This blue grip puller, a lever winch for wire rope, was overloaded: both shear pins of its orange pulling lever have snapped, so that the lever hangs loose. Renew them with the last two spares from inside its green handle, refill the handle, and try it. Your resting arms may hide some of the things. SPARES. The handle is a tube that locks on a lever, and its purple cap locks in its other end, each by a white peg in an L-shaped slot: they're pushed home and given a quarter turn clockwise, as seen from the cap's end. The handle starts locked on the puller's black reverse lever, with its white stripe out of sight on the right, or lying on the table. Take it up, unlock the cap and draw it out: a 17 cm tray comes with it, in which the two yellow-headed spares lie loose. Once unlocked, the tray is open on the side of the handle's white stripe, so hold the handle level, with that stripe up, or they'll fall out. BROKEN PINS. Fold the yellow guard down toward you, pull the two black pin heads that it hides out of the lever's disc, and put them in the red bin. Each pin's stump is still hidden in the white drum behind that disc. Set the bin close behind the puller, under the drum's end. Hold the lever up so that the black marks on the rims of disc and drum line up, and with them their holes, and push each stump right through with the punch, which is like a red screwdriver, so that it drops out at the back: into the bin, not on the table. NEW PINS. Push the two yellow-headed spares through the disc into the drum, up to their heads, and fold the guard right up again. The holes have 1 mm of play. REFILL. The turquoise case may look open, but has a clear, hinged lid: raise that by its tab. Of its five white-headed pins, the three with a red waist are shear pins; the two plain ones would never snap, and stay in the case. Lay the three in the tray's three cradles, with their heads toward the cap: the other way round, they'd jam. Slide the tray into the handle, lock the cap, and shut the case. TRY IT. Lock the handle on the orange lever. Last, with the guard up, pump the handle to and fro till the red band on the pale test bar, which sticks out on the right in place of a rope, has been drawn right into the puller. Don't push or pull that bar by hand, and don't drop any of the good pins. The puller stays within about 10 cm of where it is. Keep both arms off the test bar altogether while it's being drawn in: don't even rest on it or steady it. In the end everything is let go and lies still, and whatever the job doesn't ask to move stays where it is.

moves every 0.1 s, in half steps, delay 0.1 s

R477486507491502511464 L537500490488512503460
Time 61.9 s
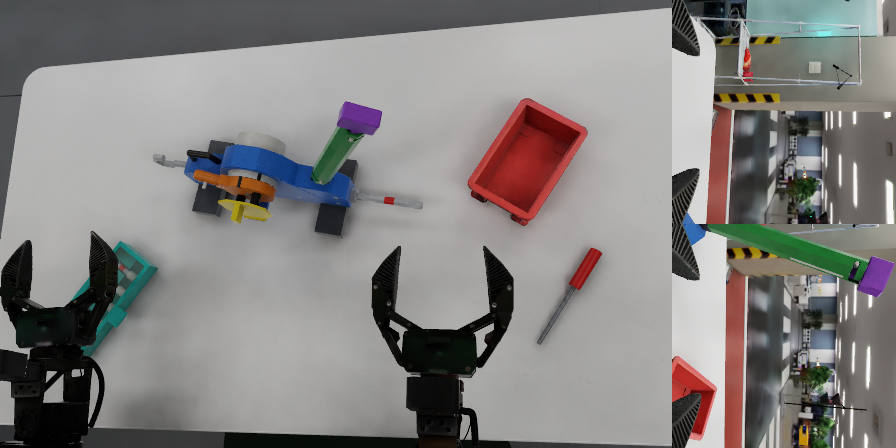C572 R499678291505505600600497496096e502659143 L373679300493500600600498507096e377659151

R454470515480504520464 L573500482475522503460
R423438525474502531468e507516543 L610492470469534504460e420470479
R410426532469504539482e509526582 L631492465463540506460e407470499
R403414535469502539495 L641492466463536508470
R405412537471502539500 L640486472467526506480
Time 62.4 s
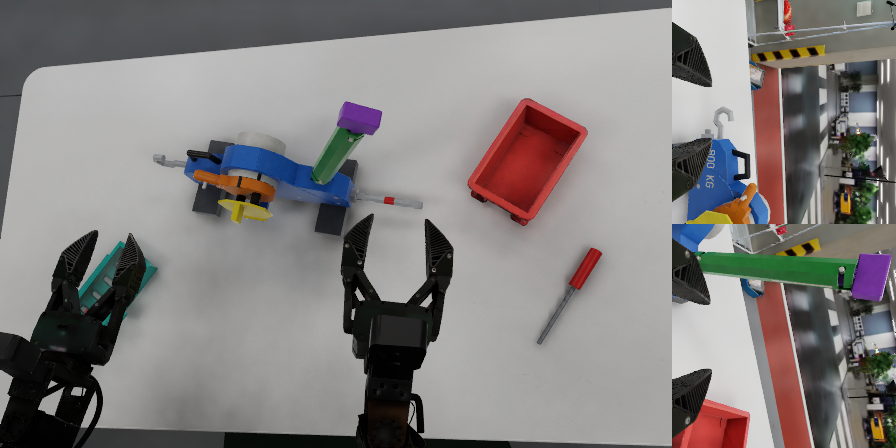C572 R482671295504537593596523487060e503662155 L398682293518532593598501481039e368656151

R426424534478504530500e514510641 L643482484475512503491
R442440530481502522500e516498623 L642478494481500504500
R470470519491500511500 L629482497486498500500e572536575
R493486511 L606480502490496499500e563526566
Re523498509 L556490502
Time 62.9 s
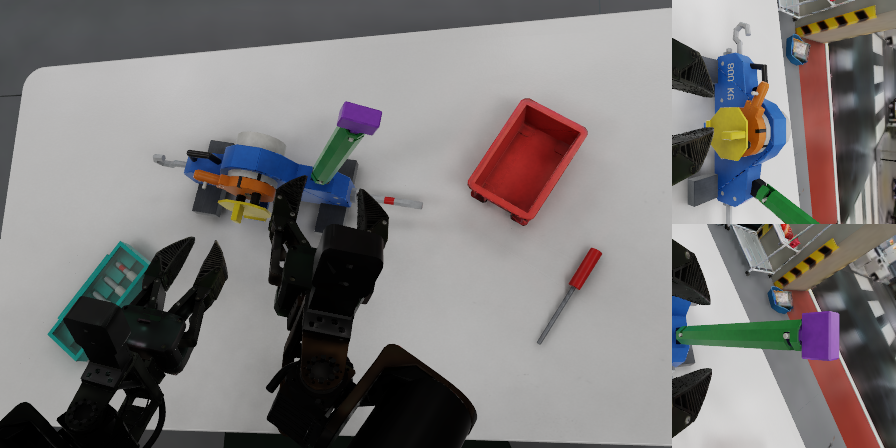C572 R470660300498549587591538481060e504663178 L428681290517550585598501480030e376662164

Re523498509 L528492501
hold
hold
hold
hold
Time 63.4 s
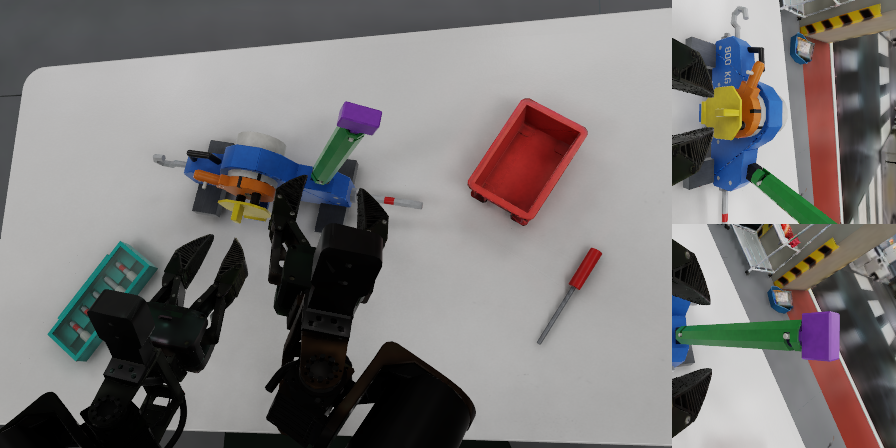C572 R470659300498549587591537481060e506663179 L431680290518550585598500480030e380663167

hold
hold
hold
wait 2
R499514524 L504510521500500500494
R498528550 L508522539500500500494
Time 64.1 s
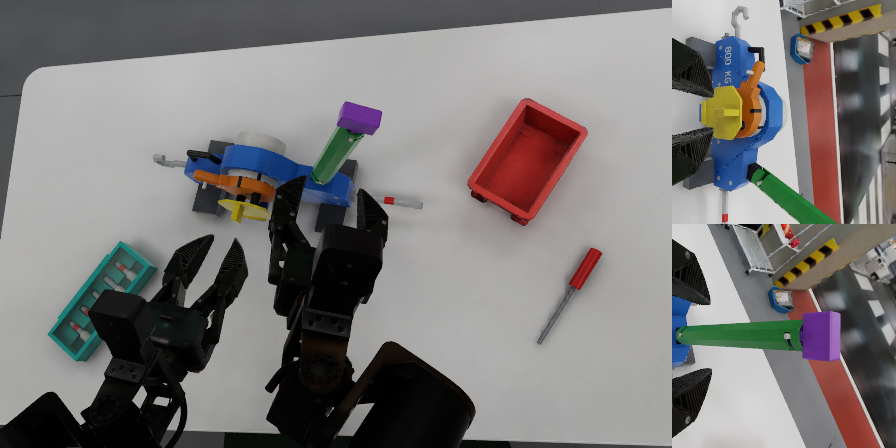C572 R470661302498549587591538481060e508663181 L431681291517550585598500480029e380663169

R499534560e526490549 L511526548500502500495
R497532560e534486552 L513528548e482498550
R500520536498500498460 L507514529502500500482e480498534
R497506512498498498460 L499506510502500502482
R496498500500498500460 L502500500500500500487
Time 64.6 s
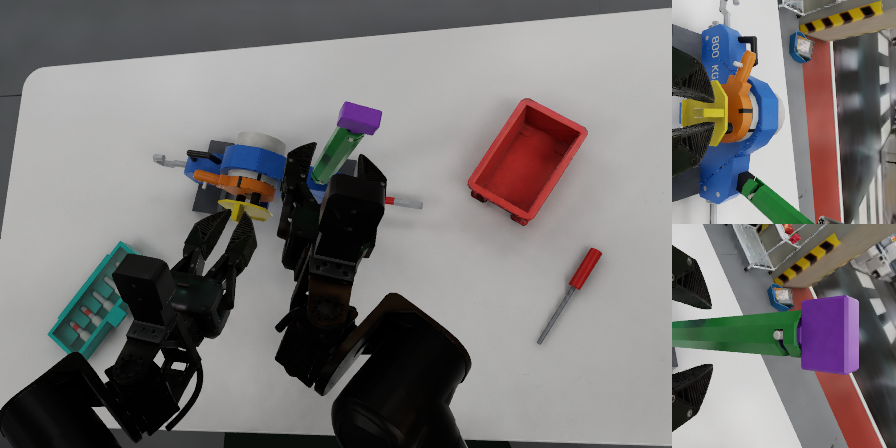C572 R470666313499550587591537480034e511661188 L434685300518550585598500480010e379664176

R498500500500500500466
R500500500500500500474
R500500500500500500474
R500500500500500500474
R498500500506486499490 L496506483
R498500500512472497490 L492512465
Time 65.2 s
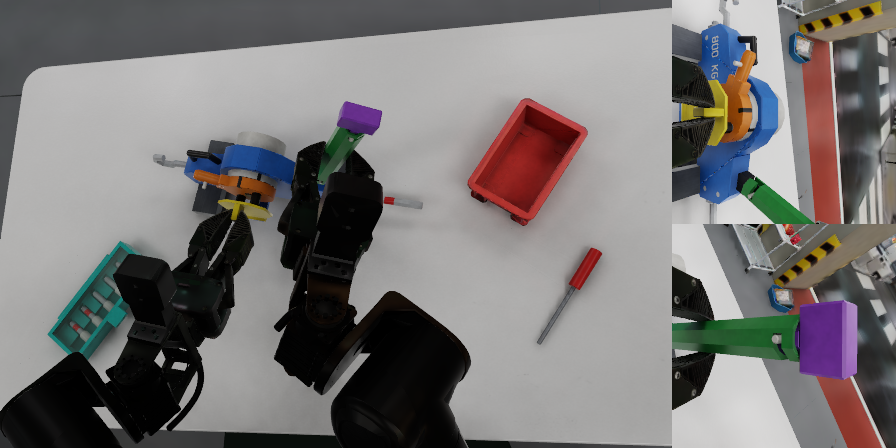C572 R469666313495548588592537484027e515660188 L433685299518550585598500480009e377663175

R498500498514462498490e601480494 L491522455
R498500498515460496490e605472496 L491530455e458488465
R500502498515460494490 L491540459e455486471
R502502498515460496490 L492546463
R502502498515460496490 L492554469
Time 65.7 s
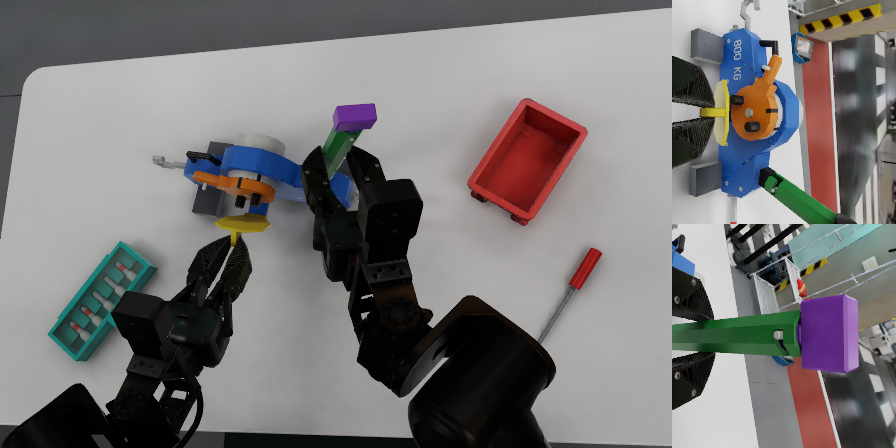C572 R468666313464536586591534523027e535655187 L432690291518548586598499480009e371661168

R502502498517460496490 L493562471
R502502500517460496490 L494566479
R502502500515460496490 L496566485
R502502498515460494490 L498556496
R502502498517460494490 L500552502
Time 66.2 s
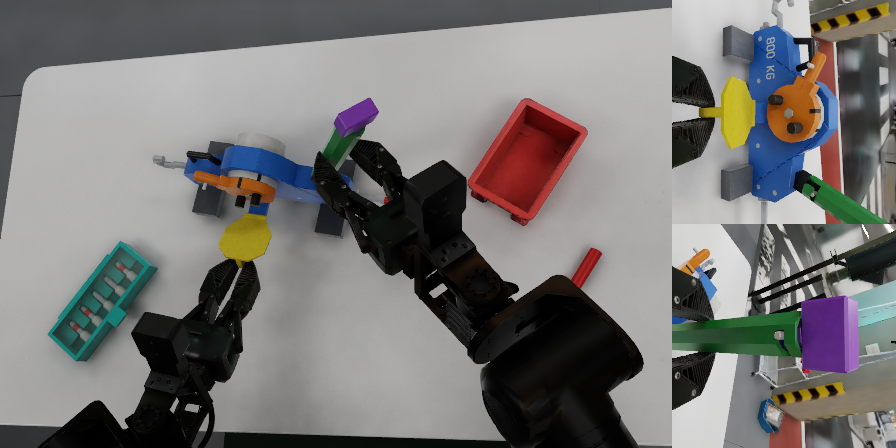C572 R467665312435526572576525560027e547647190 L431703287518549585598500480009e369660164

R502502500515460496490 L500532504e493500511
R502502500515460496490 L500512502e489498511
R502502500517460496490 L500502500500502500517
R502502502517460496490 L500502500500502500517
R502502502515460496490 L500502500500500500514
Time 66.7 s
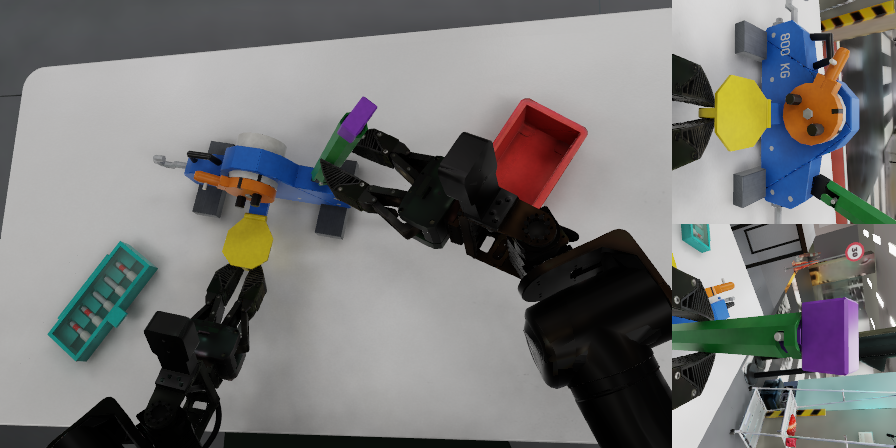C572 R467665311413519546549512587027e548642199 L431707288518550585598500479021e368660165

R502502502515460496490 L500500500500500500505
R504502502515464496490 L498476466502504502500
R504502504513468495490 L496452433505508505500
R516468502506482497490 L513436423520524518535
R528436501 L533428427533538530535
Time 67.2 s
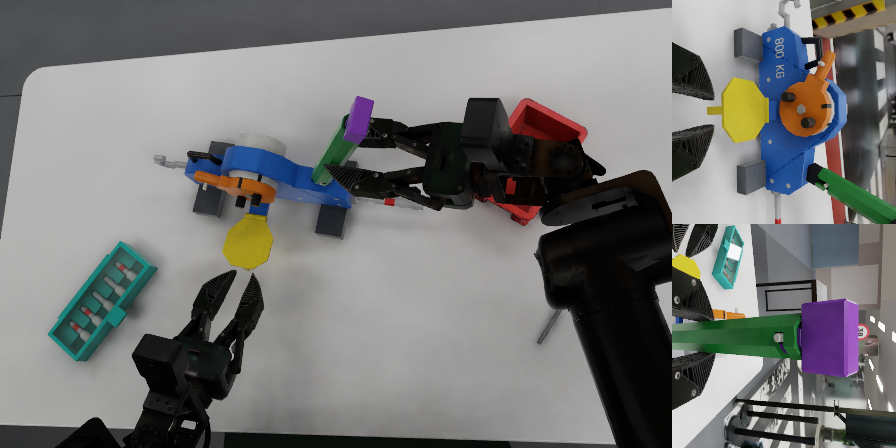C572 R468664310404518521522501598027e544637211 L431698279521544587596509473033e360656162

R535444492514502482490 L547426429536544534526
R534474486527504461490 L547426429536546534510
R532508482532504447490 L546424431536546534500
R521524474533500443490e549474463 L544424435536546534500
R515532474533500443490e542476465 L549424439536546534500
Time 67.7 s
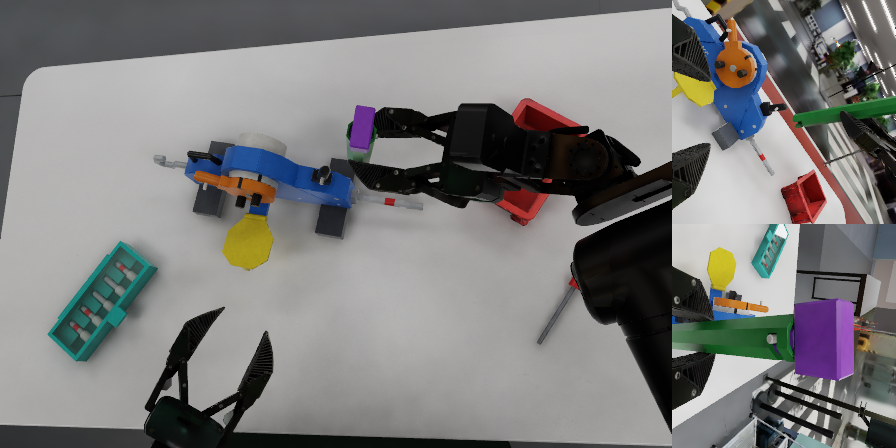C572 R477661308416545531520473594027e556629205 L441678263545524586570550449059e342645165

R515526476535500444490 L549424443536544534500
R513524471533500441490 L556454486524530523500
R508520467533500443490 L561484531513516512500
R500512464535500444490 L536492534508506503500
R494512461535500444490 L511494513
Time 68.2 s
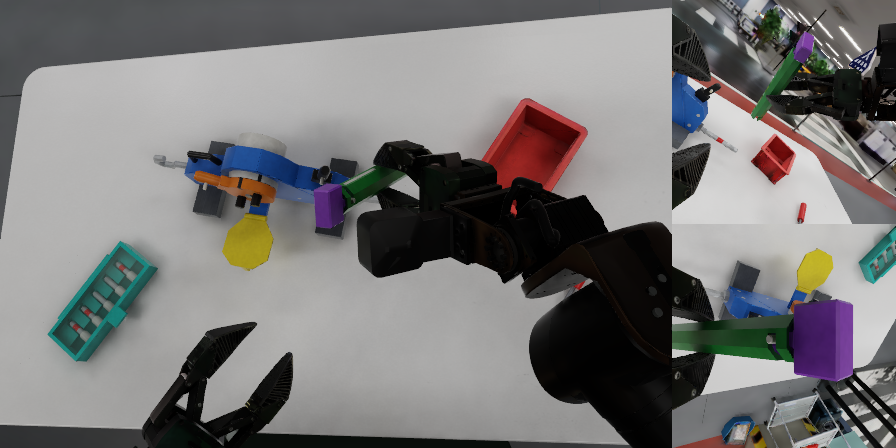C572 R483669303450570551500440580027e563624200 L454668261560518578547571447059e338642173

R485508456533498443490
R483508454533500443490
R477506453533500445490
R477514453526498451490
R480510465516496468490
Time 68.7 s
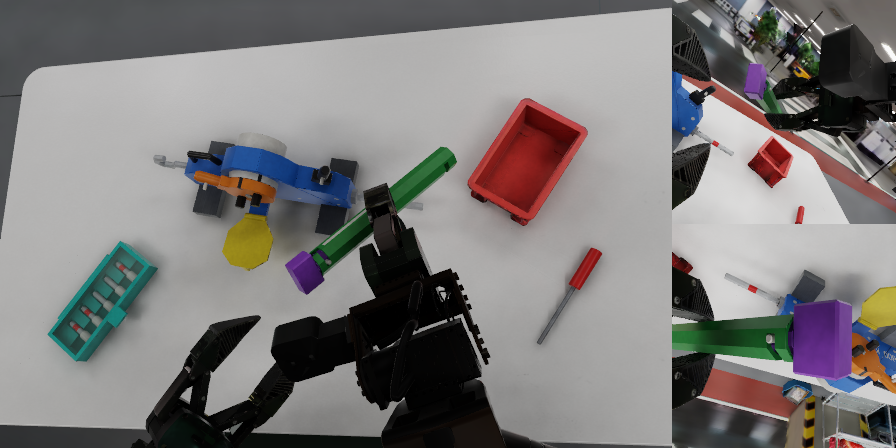C572 R483670294488567574467427560026e559626205 L454668261560518578547571447059e339643174

R485510474513498473490e470524519
R498504482520502468490e462532516
R492514481510500479490
R495512491501500494490
hold
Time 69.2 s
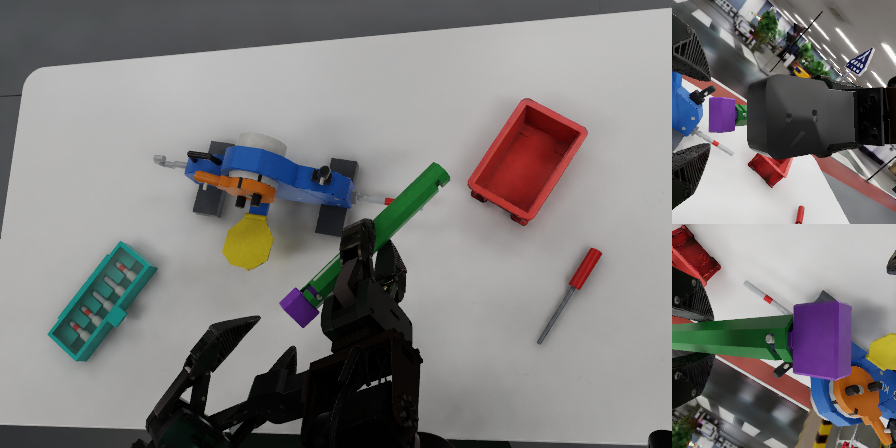C572 R481672289500560580453430553027e553630209 L454668261560518578547571447059e339643174

R500496502
R500496502
R500496502
R500496502
R500496502
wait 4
L513504514498498502500
L525508529498496504500
L532500536500496502500
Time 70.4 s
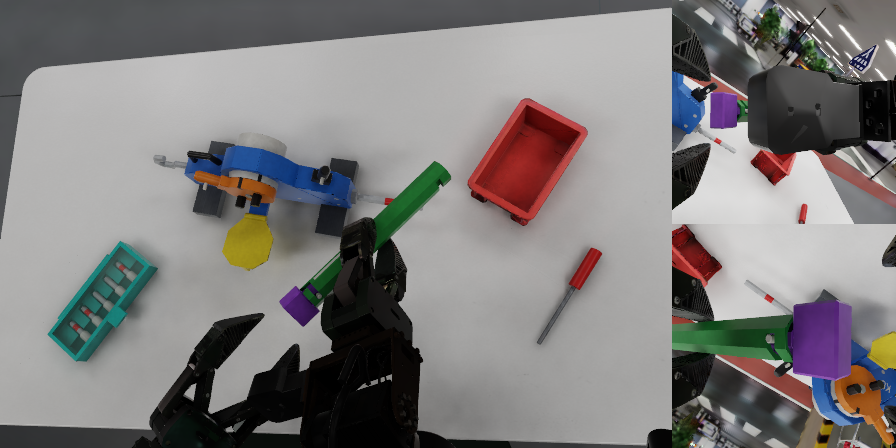C572 R481672289500560580453430553027e553630209 L456670264559520578546571447059e341645175

L530500534498496502500
L518498520500498502460
L507496507502500500460
L500500502500500500460
L500498502500500500463
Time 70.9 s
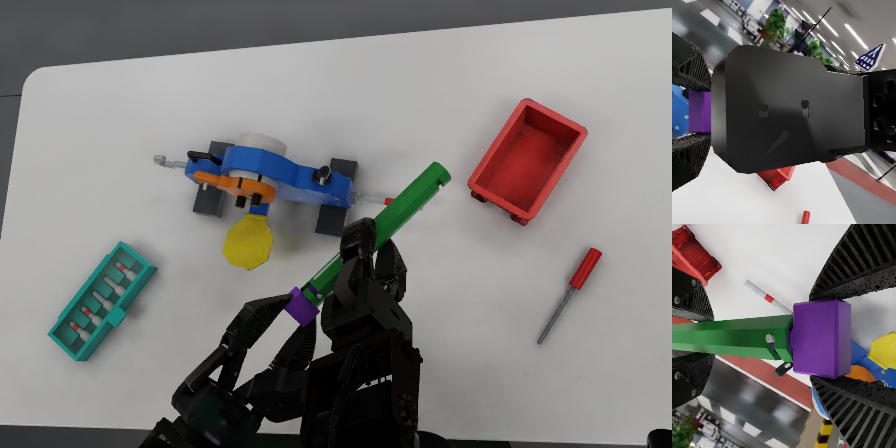C572 R481672289500560580453430553027e553631209 L460670268558521579546571447038e347650178

L500498502500500500463
L500498502500500500463
R498498502513500510490 L500500500487498488490
R498498502524500521490 L500500500476498477490
R498504496529500528490 L500504496469498470490
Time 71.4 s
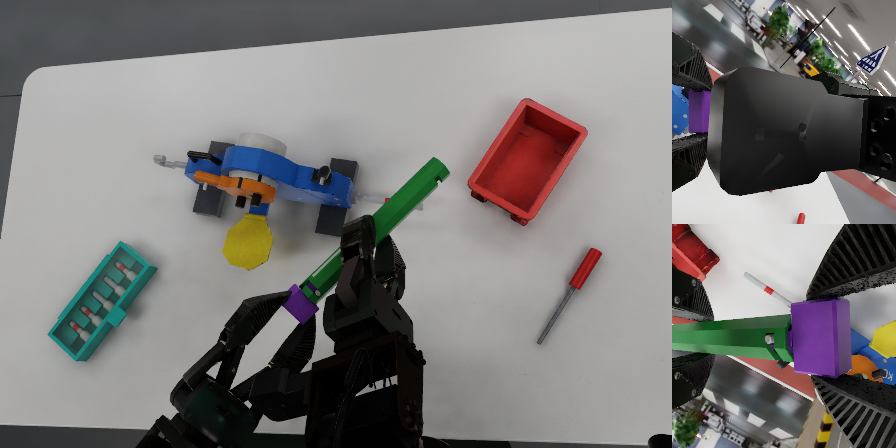C572 R481670291496552585459421546027e553633205 L460669269559523578552563442038e348650177

R501504494531502530490 L500504496465500470490
R501506494531502532490 L500504496463500470490
R498502496533502530490e498540427 L498504498465498468490
R501502494533502530490e493542423 L500504496465498468490
R501508494531502532490 L500508496463498470490
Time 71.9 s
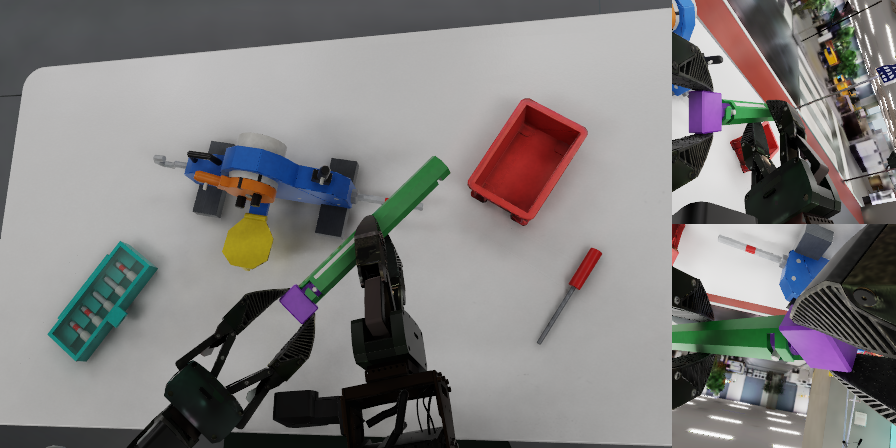C572 R481669291486521597485403518027e554641192 L460669268566527570565525429038e349651171

R500504496527502529490 L500504498467498472490
R498502496525500525490 L498504500471498474490
R516504514515500514490 L476502481484500486490
R533510530 L456504461
R555504545 L448502448e453450438
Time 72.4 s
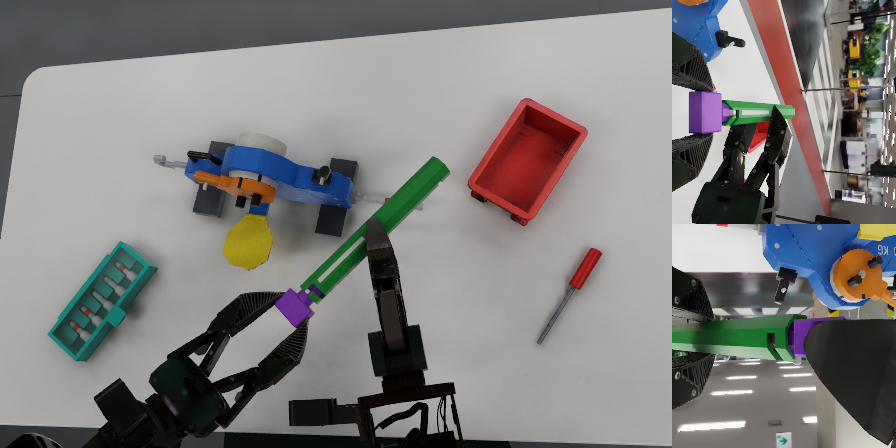C572 R483670293485501599503400501027e553645182 L456669265570529565568500427038e348649163

R559504549 L446502445e453442436
R559502551 L445500449
R559504549 L447502452
R555504545 L469504470
R553504542 L489504487
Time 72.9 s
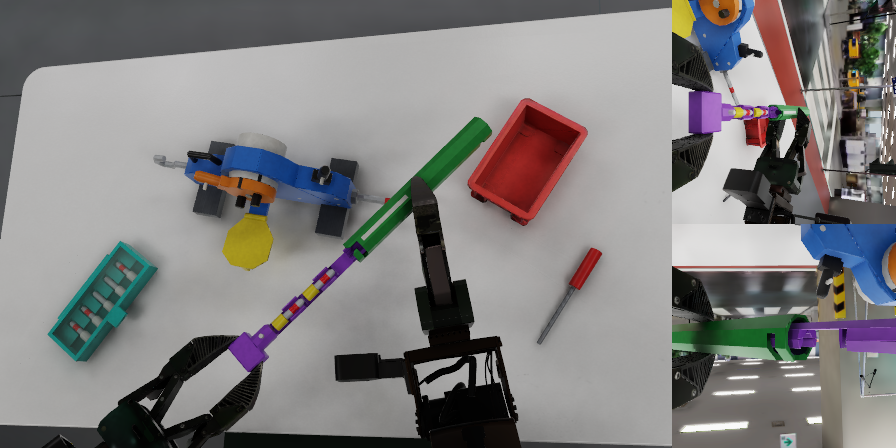C572 R496670305485501599502400502027e559639183 L445669254570529565568500427038e339637151

R550510504485502486490 L496530481500490498490
R553520464471504476490 L494558467502482498490
R552526432459504469490 L502590452496480498490
R558532420452504464490 L505590454498478498490
R560530416450504462490 L509586461498478498490
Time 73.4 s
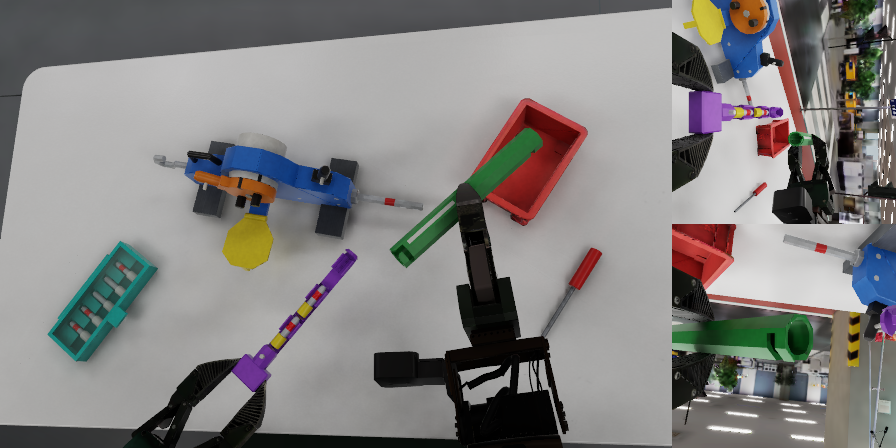C572 R510676296492531595481406530027e567627182 L443682248560526575578502437038e345638142

R560532416450504460490 L514580465496480498490
R560538414450504460490 L513574471498482498490
R562542413450504462490 L513570475500484498490
R559546410450504462490 L508568483500488500490
R559550410450504460490e505490495 L507564489500492500490
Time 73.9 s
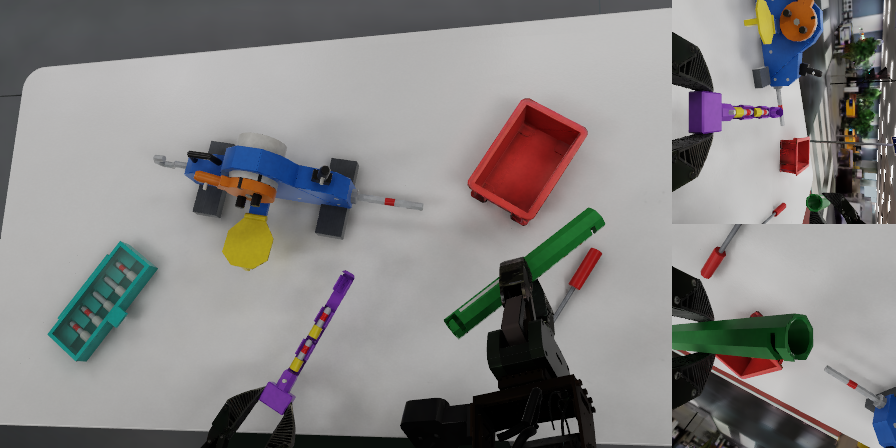C572 R526686274515569571455441567027e574616181 L446701241549526583586500449038e357643136

R555556408450504462490e498506498 L502556496
R559560408450506462490 L502554498
R555564410450506462490 L502530502
R553570411452506462490 L504508502
R535578444471504476490 L504496502
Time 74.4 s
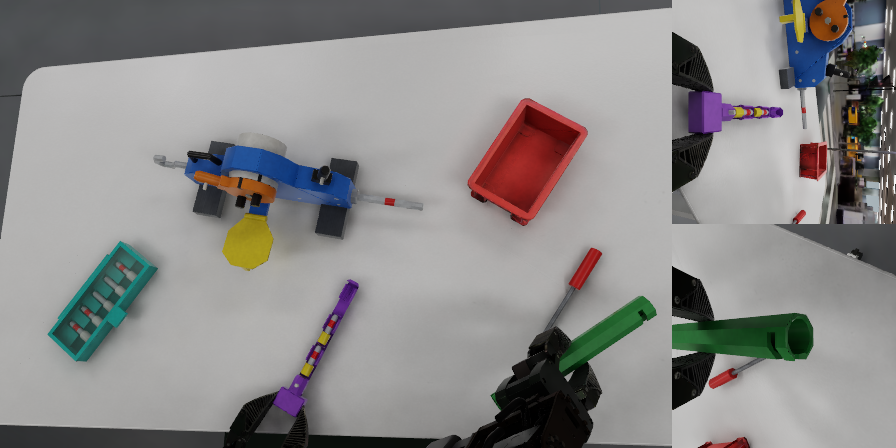C572 R540701250544583534448493585027e573618182 L446711240547526584587500451038e362647137

R515586476487500490490
R508562487495500495490 L502502500
R505534489 L502510500
R505520495 L502514500
R505520493 L502514500
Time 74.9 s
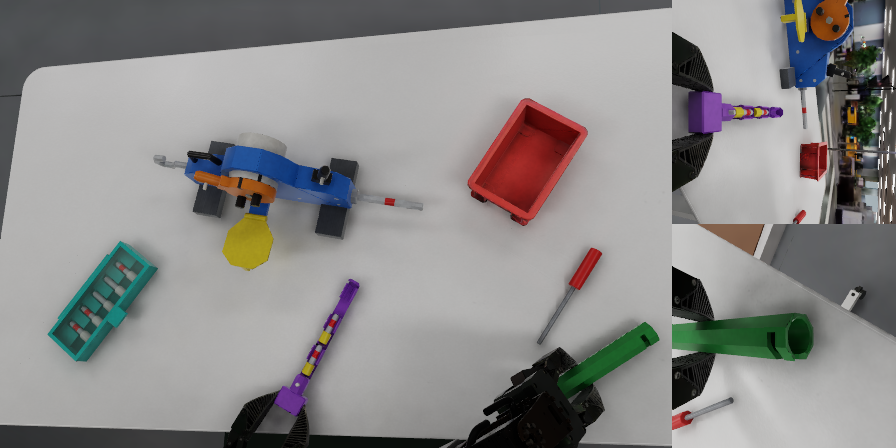C572 R541713248548583530447499585027e569624184 L446713241547526584587500451038e363648138

R503514492498500500520 L502508500500500500521
R503508492498500500520 L502502500500500500521
R503508492498500500518 L500502498500500500519
R505508491496500500508 L500500498500500500508
R505506491
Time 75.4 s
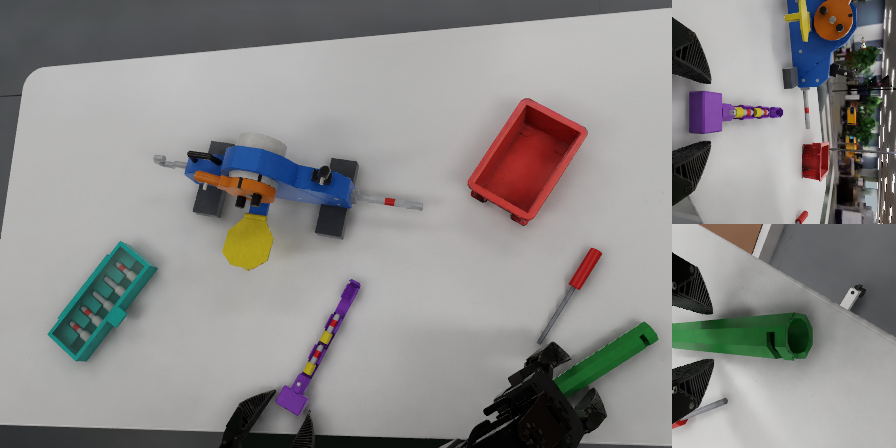C572 R541714248547583530447500585045e569625184 L446713241547526584587500451057e364648138

R504502496
R502502498
hold
R500470498 L500476500
R500440498 L500450500
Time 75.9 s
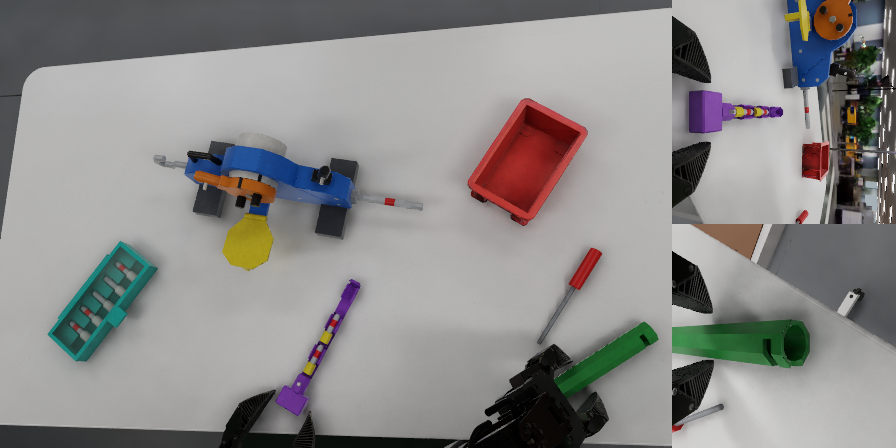C572 R542713246548583528447502585045e570623184 L447712240547526584587500451057e363648138

R496408516511512507500 L493418521496496502500
R495394530518524516500 L487400543489492505500
R491430543527536525485 L482402583483486506469
R492468549535546528485 L477424608475482507469
R489494545533548530487 L475426626477480507476
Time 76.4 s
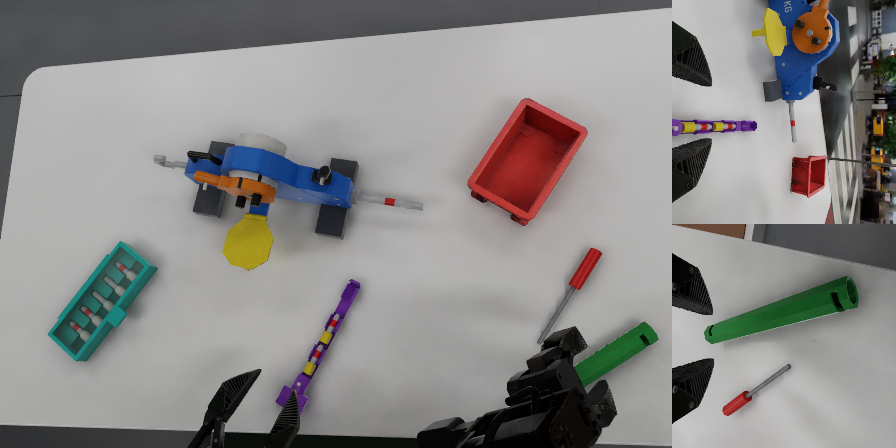C572 R541695253543585532472479594035e571620184 L444696253538543582591498458035e366648140

R489498543533548532495 L475422632479480510491
R491498545533548532500 L476420634479480510500
R491500545533548530500 L478418636477480507500e657572691
R490498547533548530500e454568495 L479422645477480507500e621538740
R491498545533548532500e447574488 L479428649479480508500e559496754
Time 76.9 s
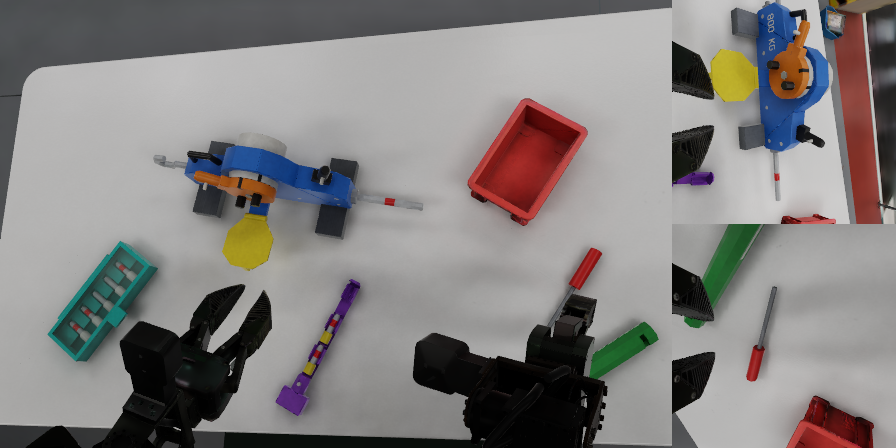C572 R539694265535584541521451584030e562633186 L440683280522565573596498473027e388663168

R495500542532550534500 L479472630485486508500e507480698
R495498544533550532500 L486498617489490507500e477474650
R497498542533552532500 L487502577496494504500e468480589
R500502538532552534500 L493504525
R500502538532552534500
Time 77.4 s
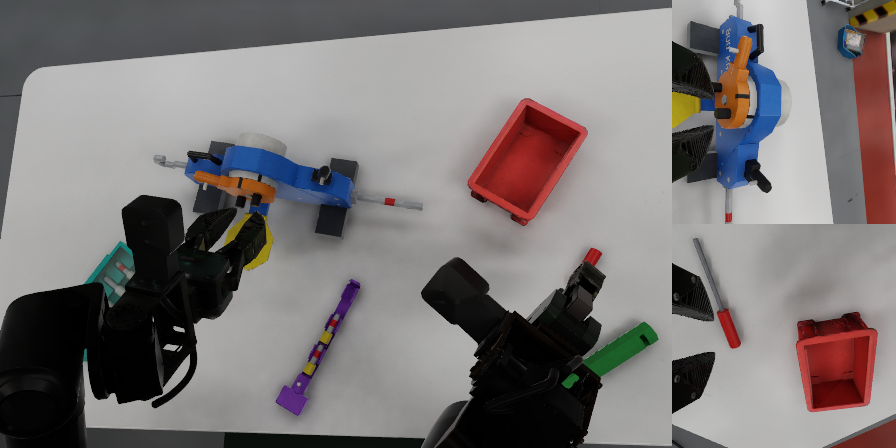C572 R537693277532580552566442548030e539652181 L438682298515571569598500479027e389661198

R498502538530552534500e354558491
R496500538530552534500e341544500 Le466494512
R496502538532550536500 Le456492515
R496502538532550536500 L494502501
R498498536532552534500
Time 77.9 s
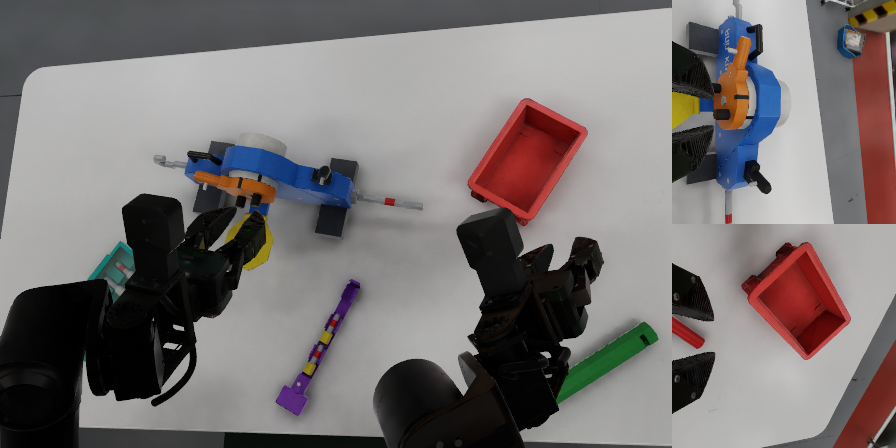C572 R535694288534573559591460498030e509663180 L437682299514571569598500479027e384660200

R501488542535552532500 Le462490514
R498486548538560537500 Le452488519
R499484562545570544500e526498503 L494506499
R500480572552582552500
R506492583545578549500e525492531 Le462486516
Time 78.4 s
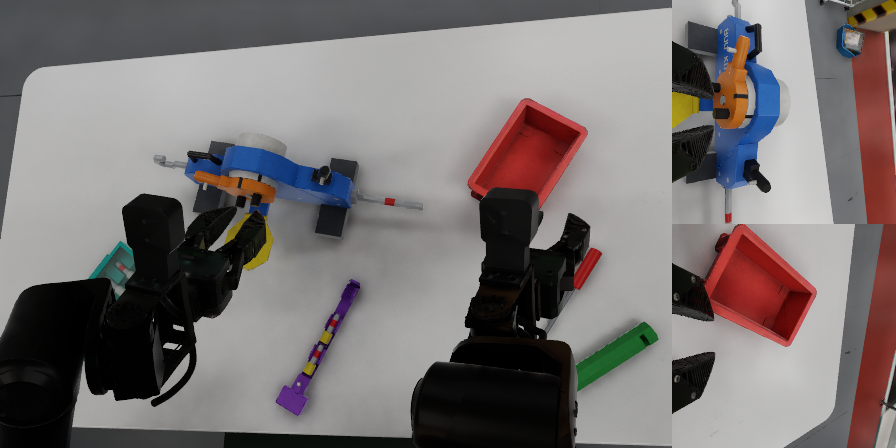C572 R533694300537565566593476472030e506662183 L437682299515570569598500479027e380659202

R516512586531570546500e528486558 Le454484519
R524522553514552536500e522488551 L496502500
R522520521502526518500e513492530
R511504505500506504500
R504498500
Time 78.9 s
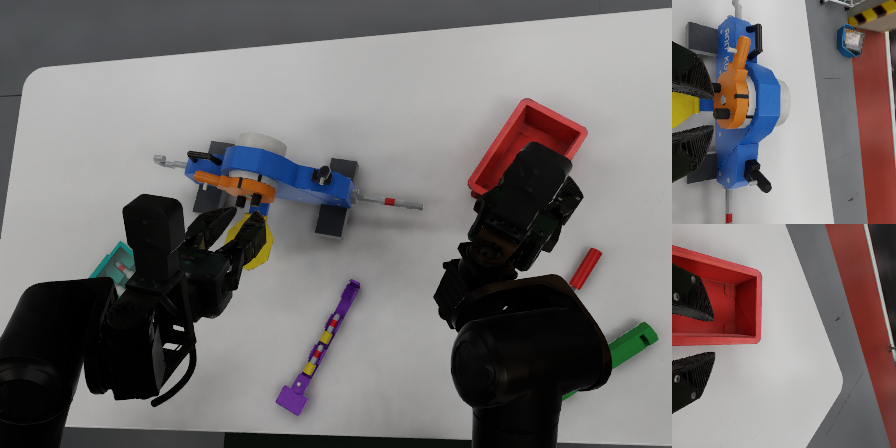C572 R535695311543564563583500444030e509661189 L438682299515571569598500479027e376658203

hold
hold
hold
hold
hold
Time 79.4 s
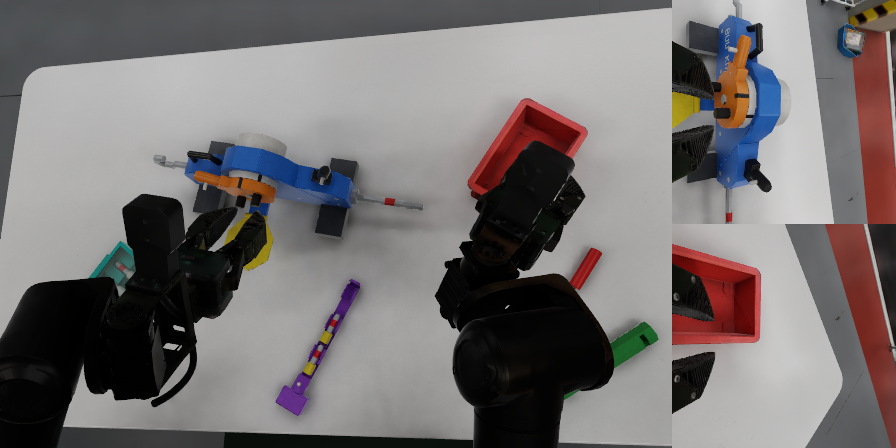C572 R535695311543565563582500443030e510661190 L437682299515571569598500479027e375657204

hold
R503520506 L503514512
R507540513 L505526523
R507554511 L505530525
R507552513e538496502 L507528525e488488519
R503532506500500500469e536496502 L504518515500502502473e488490515
R506514501498500498469 L500508504500502502473
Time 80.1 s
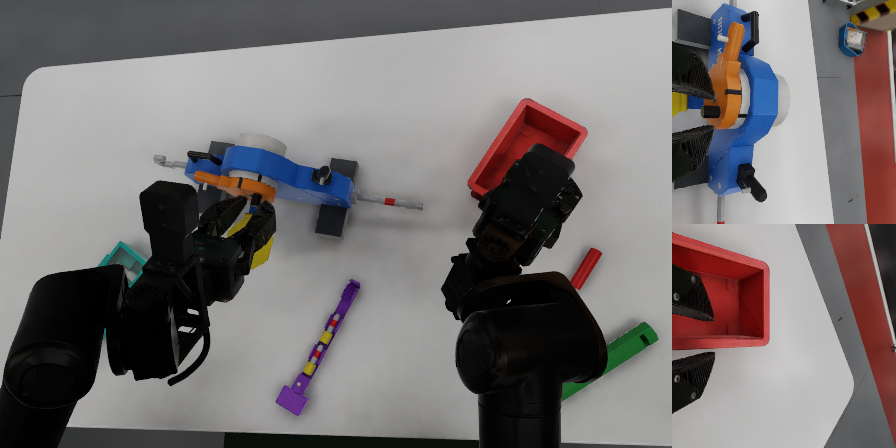C572 R537705313543565563582500443022e513661190 L439688304515571569598500479018e374656206

R496504500500500500478 L500500500500502500482
L500500500500500500489
L500498500500500500489
L500498500500500500489
hold
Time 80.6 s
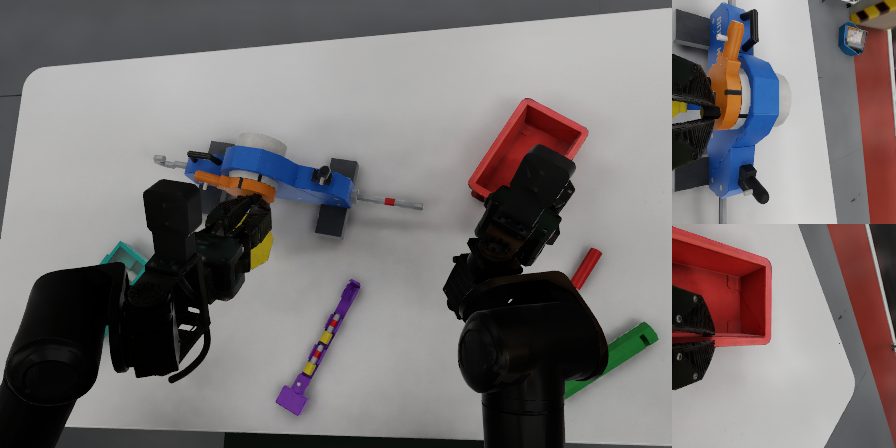C572 R537705314544564563582501443004e515660189 L439688304515571569598500479012e373656206

R500476500 L497500490
R500452500 L495500477
R484420484502496498496 L494502469
R464408462504490500496e533502474 L494502469
R436444430504482500496e544506437 L494498467
R426480409500478496496 L494492463
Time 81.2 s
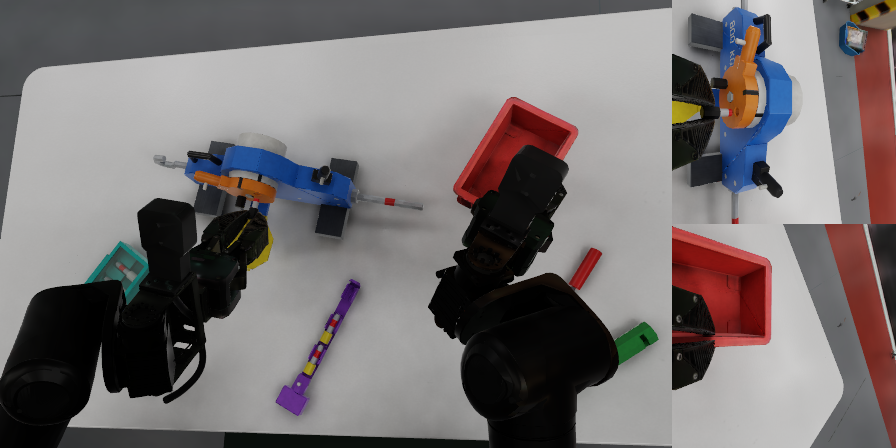C572 R530690306540564566586501448004e518661183 L438688298515571569598500479012e371657202

R406506394498474500496 L496490463
R409500397500476500496e534496401 L498492466
R411506395500476500496e541488404 L498496480e487500488
R409508397500474500496 L499500492e488498497
R434546426500482500496
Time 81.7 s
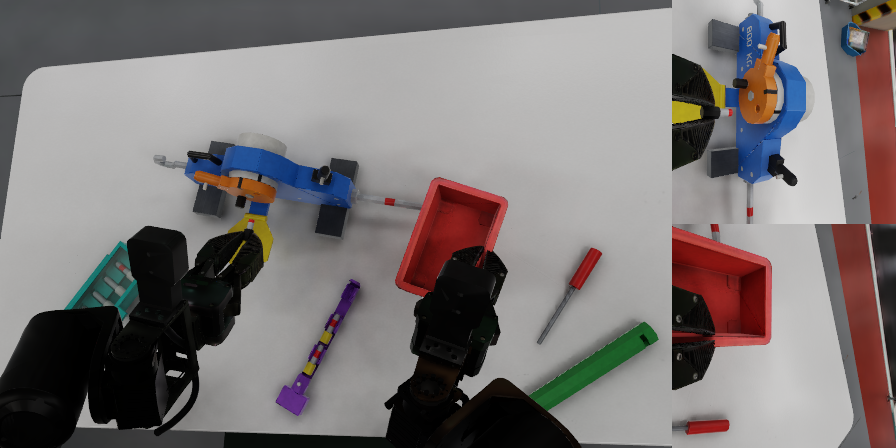C572 R507691280525564572595500468004e525660162 L437686291515571569598500479012e370658198

R461582457500490500496
R484578478
R493552489
R502520500500500500521
R500508498500500500521
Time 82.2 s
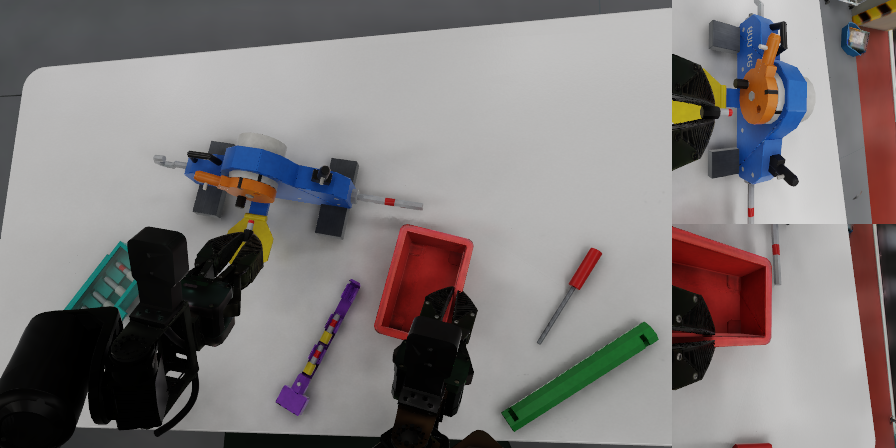C572 R502705274521565573596500472006e527658153 L437686291515571569598500479012e369658198

R502498502500500500518
R500500502500500500507
hold
Re510498503
Re510498503
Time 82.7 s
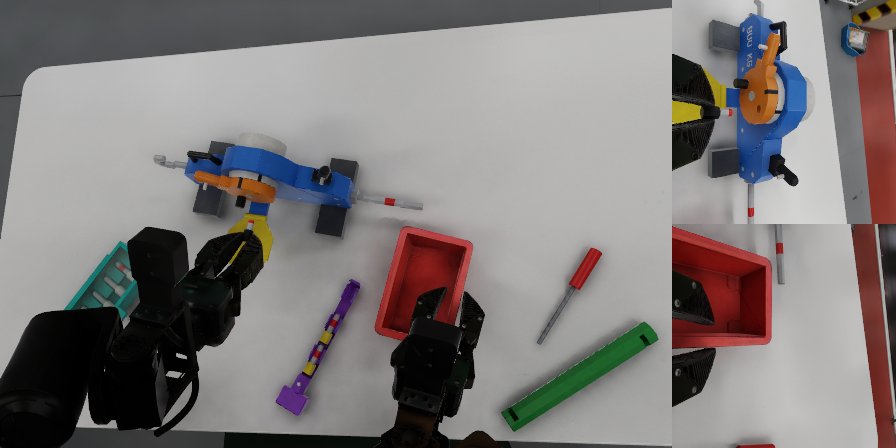C572 R502705274522565573596500471023e527658153 L437686291515571569598500479012e369658198

hold
R500472500
R500442500
R541414509492488501500
R579408511481476504500
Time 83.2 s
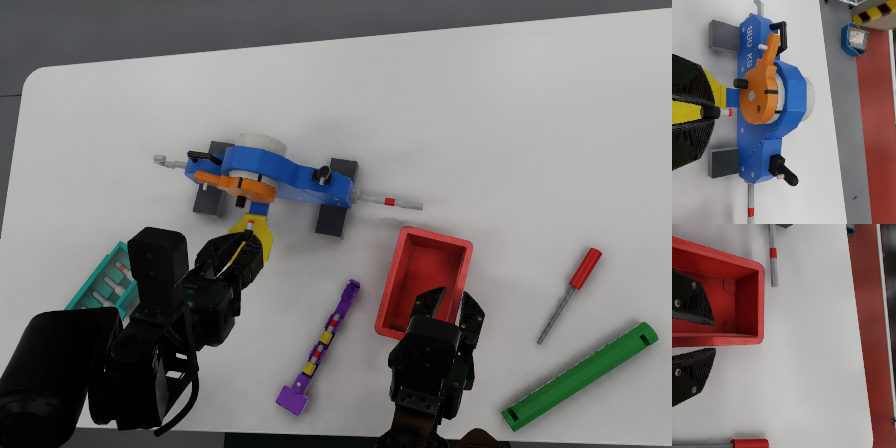C572 R501698272516570570597501477023e533656158 L437686291515571569598500479012e370658198

R642418525476470499500 L534500482500504500490
R662448527468464498500 L570500466500510500490
R658466528470472497500 L614504455500512498490
R630468525476478499500e621384568 L628508456500510500490
R567482514486488500500e583410530 L644518458498506500490
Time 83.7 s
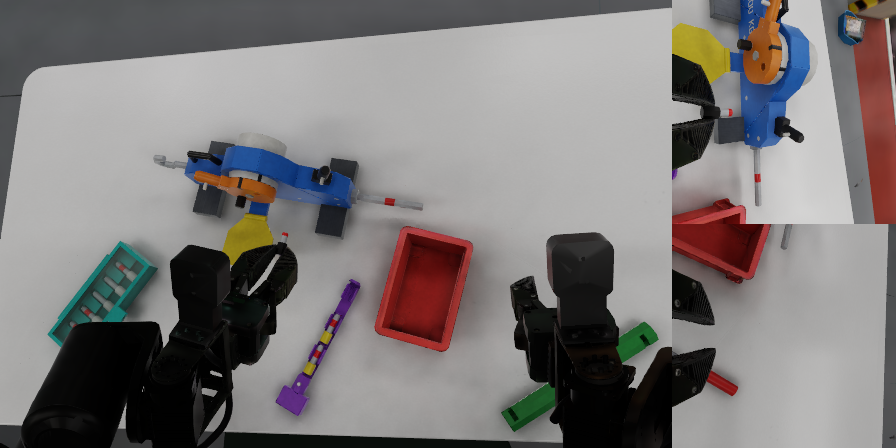C572 R532687276495586551600502507023e555643174 L455687284519571568596501473012e380660199

R536492506 L643522466
R496504496 L645526464e586496518
Re525468491 L643526466e580488525
Re529460491 L603538478
R500502496 L571550482
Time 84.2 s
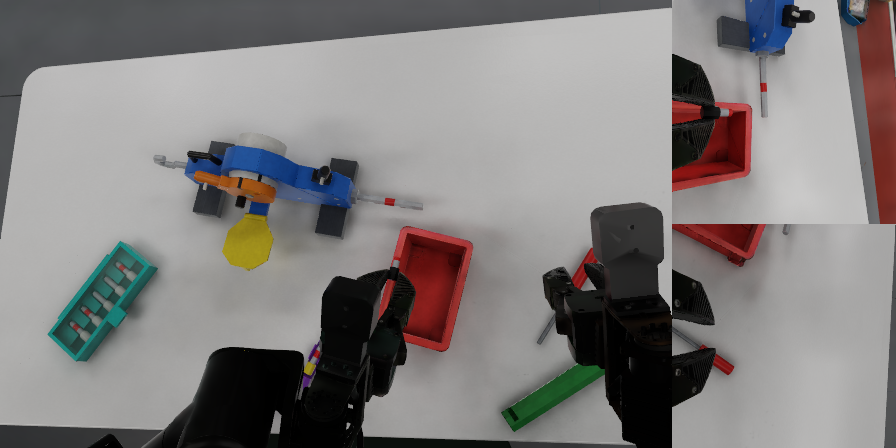C572 R537686277497587550600500507023e565632177 L489693277520571568596499473012e399660202

R496502500 L527538493
Re511484495 L511514495
Re513482495
hold
hold
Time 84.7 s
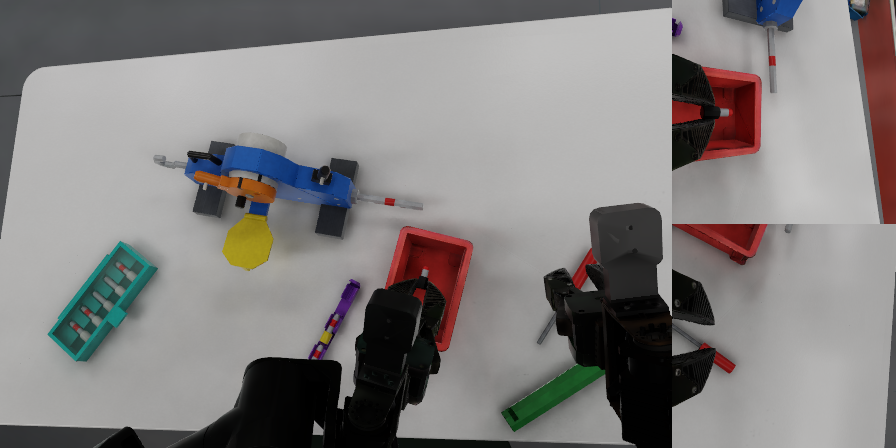C572 R536686277496587549600500508023e567630177 L492697276519571568596500473012e402658204

hold
hold
hold
hold
hold
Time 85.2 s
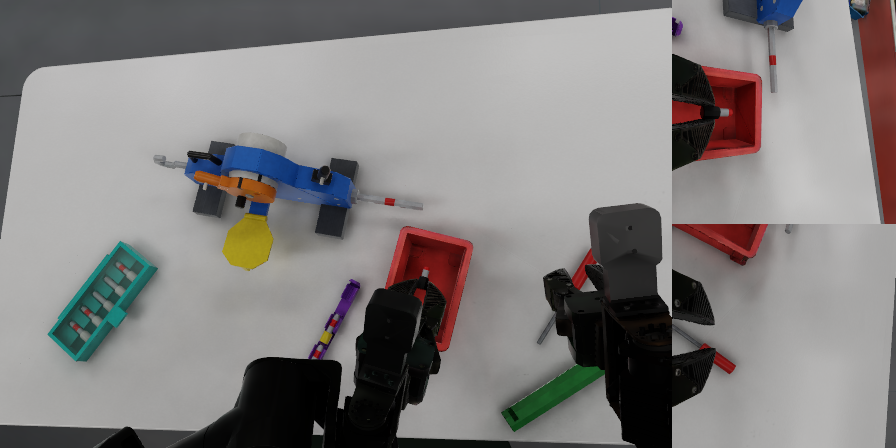C572 R536686277496587549600500508023e567629177 L492698276519571568596500472012e401658204

L500522500500502498490
L500546498
L493562493
L495562489e485500506
L495538493500500502514e487498511
L494514499502502504509
